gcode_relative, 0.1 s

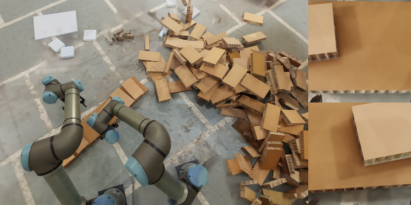R 450 192 94, 42 20 -88, 43 -90 0, 88. L 642 355 104, -43 -23 -87, -49 87 1, 88. Camera 80 -34 1320, 36 -11 -93, -29 -96 0

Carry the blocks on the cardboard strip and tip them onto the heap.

T2 G91 G1 X0.0 Y0.0 Z0.0 A0.0 B0.0 C0.0 S83.6
